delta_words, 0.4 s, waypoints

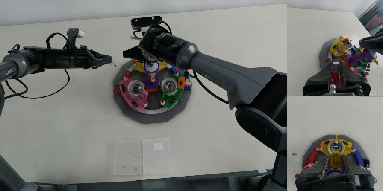R 0 552 412, -5 87 50, 100 1 10, 27. L -148 570 414, 76 54 37, 65 -52 -56, 16. Camera 695, -4 90 43, 100 4 0

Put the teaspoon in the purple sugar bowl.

R near 2 tipnear 1 open 14 L right 0 tipaway 0 close 16
